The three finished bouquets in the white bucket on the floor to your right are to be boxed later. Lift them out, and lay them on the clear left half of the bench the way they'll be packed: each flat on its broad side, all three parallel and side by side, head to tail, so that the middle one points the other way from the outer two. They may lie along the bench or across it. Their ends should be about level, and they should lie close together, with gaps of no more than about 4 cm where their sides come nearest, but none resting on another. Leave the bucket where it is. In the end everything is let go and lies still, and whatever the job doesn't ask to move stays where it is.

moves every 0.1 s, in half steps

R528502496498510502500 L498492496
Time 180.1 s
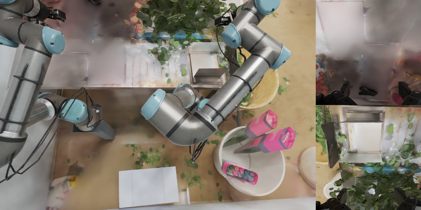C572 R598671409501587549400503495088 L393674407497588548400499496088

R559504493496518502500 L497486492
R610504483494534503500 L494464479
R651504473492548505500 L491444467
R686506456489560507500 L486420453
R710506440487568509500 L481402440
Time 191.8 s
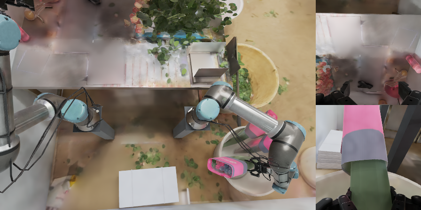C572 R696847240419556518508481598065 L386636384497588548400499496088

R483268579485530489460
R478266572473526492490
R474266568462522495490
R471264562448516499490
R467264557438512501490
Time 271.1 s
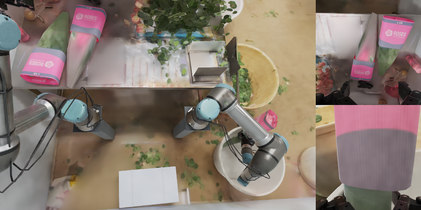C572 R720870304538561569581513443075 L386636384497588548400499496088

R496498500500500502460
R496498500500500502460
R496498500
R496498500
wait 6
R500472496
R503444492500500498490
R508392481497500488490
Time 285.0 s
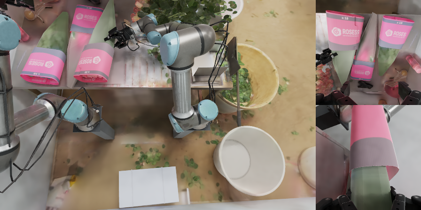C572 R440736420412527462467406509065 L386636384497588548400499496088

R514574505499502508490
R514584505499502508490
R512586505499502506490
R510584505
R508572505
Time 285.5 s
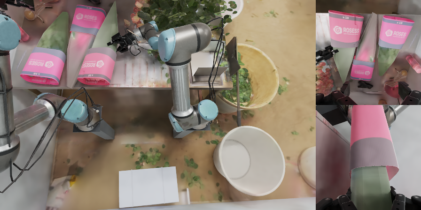C572 R442748421411524462470405510065 L386636384497588548400499496088

R506562503
R504548502
R504538502
R504524502
R502514502
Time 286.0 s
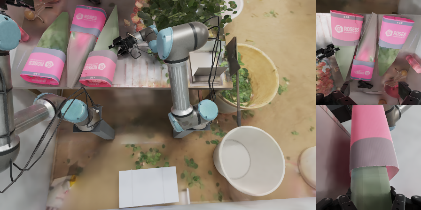C572 R442755421410524463470405510065 L386636384497588548400499496088

R502510502
R502506502
R502502502
hold
hold
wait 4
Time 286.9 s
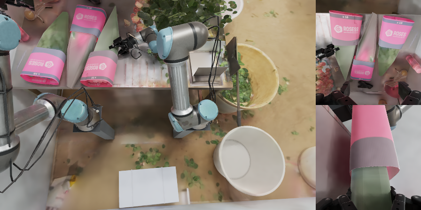C572 R442756421410524463471405510065 L386636384497588548400499496088

R500502500498500500524
R498502500498498500524
R496506500498500496524
R492510501499500492524
R490514501499500490519
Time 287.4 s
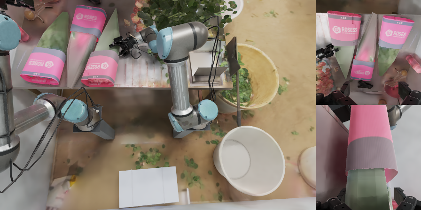C572 R442757421411525463469405511087 L386636384497588548400499496088

R486516501499500488500
R494512499499500490500
R504508498499500492500
R522504496
R537500495
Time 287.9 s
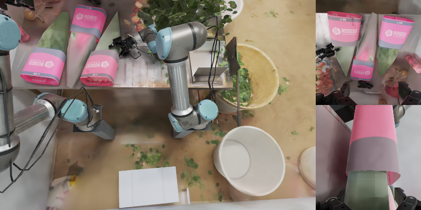C572 R442759421412529462465407512088 L386636384497588548400499496088

R555494493
R565492492
R569476490
R569464488
R563434487
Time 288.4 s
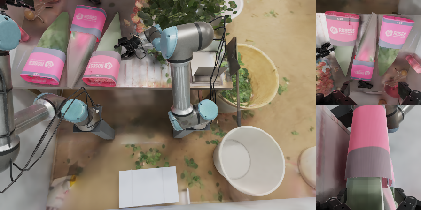C572 R451756420412529462464407512088 L386636384497588548400499496088

R556408485
R548376478
R542352474
R541328465
R540312459
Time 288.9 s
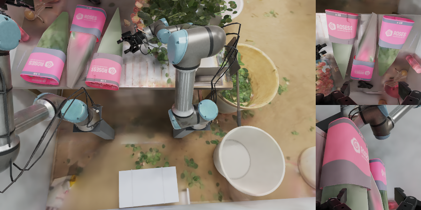C572 R459738417412529462464407512088 L386636384497588548400499496088

R542308453
R545306448
R545320448
R545332448
R540362453
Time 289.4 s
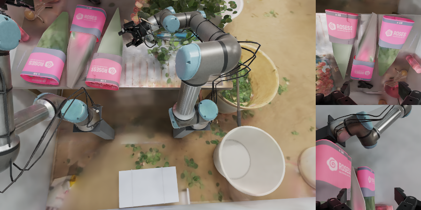C572 R465710409412529462464407512088 L386636384497588548400499496088

R534384461
R522422474
R514450483
R507472491
R504484496
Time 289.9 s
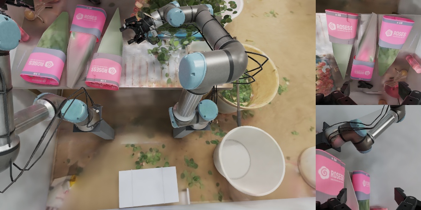C572 R469699406412529462464407512088 L386636384497588548400499496088

R502492498
R502494500
hold
hold
hold
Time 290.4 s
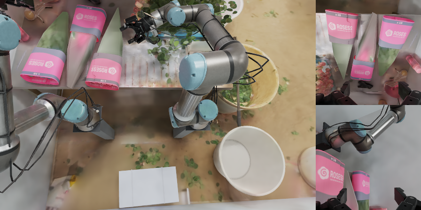C572 R469698405412529462464407512088 L386636384497588548400499496088

hold
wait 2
R499520506502500496460
R499540512503500490460
R500578524506500480460
R499614534506502472490
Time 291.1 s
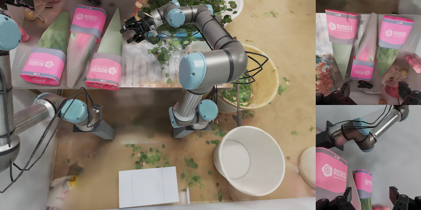C572 R469702407413533463461408510065 L386636384497588548400499496088

R502646548509506463460
R503670558512510455460
R500690564512514453460
R498702568512516451460
R502704572512522449467
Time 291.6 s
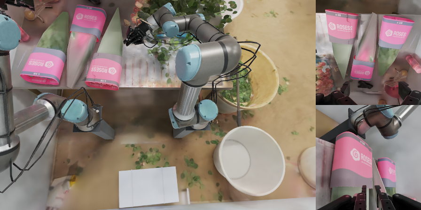C572 R469727416421554470442419507013 L386636384497588548400499496088

R507700577515526445482
R501690560512522455492
R492682543509518467493
R488656523506512480500
R483634509503506490500
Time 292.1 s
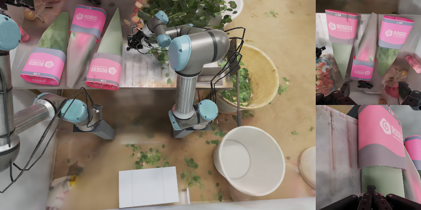C572 R469754425432571481427432509001 L386636384497588548400499496088

R476594502501504494500
R470562499
R464536499
R460520501
R456510502
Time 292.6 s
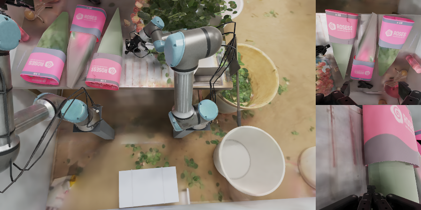C572 R465764425433572482426434510001 L386636384497588548400499496088

R456506502
R456504502
R456504502
R466504501
R476504500
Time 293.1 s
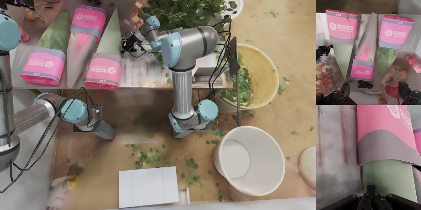C572 R458764426433572482426434510001 L386636384497588548400499496088

R504500496
R531496495
R563460489
R591422488
R598370486
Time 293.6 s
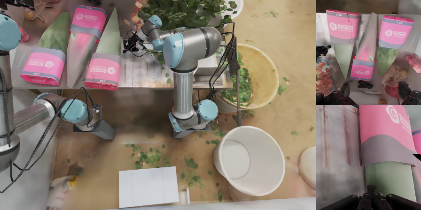C572 R464760425433572482426434510001 L386636384497588548400499496088

R598332486
R594304486
R590288484
R577282487
R565284488
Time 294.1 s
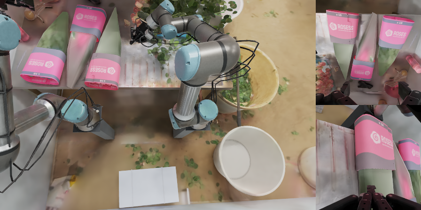C572 R477731424433572482426434510001 L386636384497588548400499496088

R547336490
R531390493
R519438494
R510468497
R506486497
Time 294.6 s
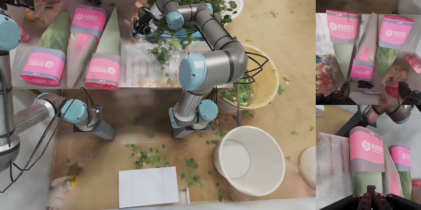C572 R481715423433572482426434510001 L386636384497588548400499496088

R504492498
R504498498
hold
hold
hold
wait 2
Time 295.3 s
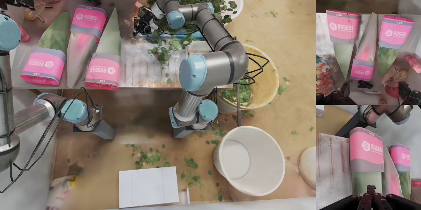C572 R482714423433572482426434510001 L386636384497588548400499496088

hold
hold
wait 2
R498500500500500500540
R498500500500500500540
R498500500500500500540
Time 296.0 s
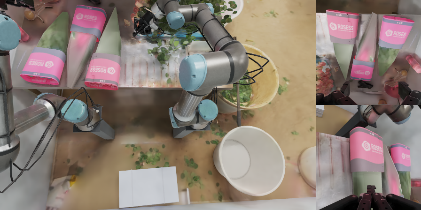C572 R482714423433572482426434510009 L386636384497588548400499496088

R498500500500500500540
R500498500500500500540
R500498500500500500540
R500498500500500500540
R500498500500500500540
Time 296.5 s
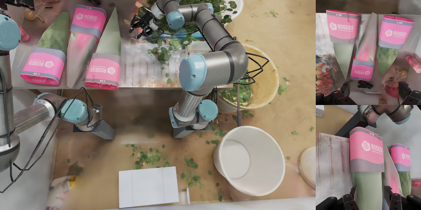C572 R482714423433572482426434510062 L386636384497588548400499496088

R500498500500500500534
R500498500500500500518
R500498500500500502508
R500500500500500502507
hold
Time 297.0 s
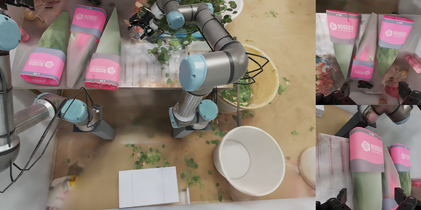C572 R482714423433572482426434510088 L386636384497588548400499496088

hold
hold
hold
hold
hold
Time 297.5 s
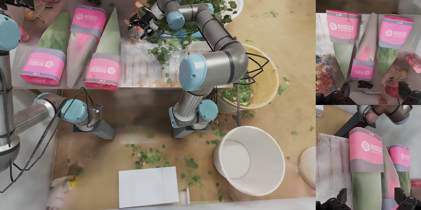C572 R482714423433572482426433510088 L386636384497588548400499496088

hold
hold
hold
hold
hold
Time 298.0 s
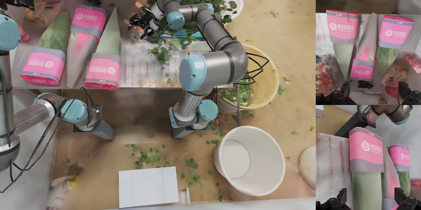C572 R482714423433572482426433510088 L386636384497588548400499496088

hold
hold
hold
hold
hold
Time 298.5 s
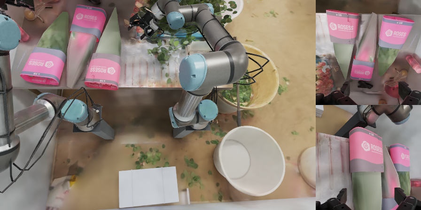C572 R482714423433572482426433510088 L386636384497588548400499496088

done
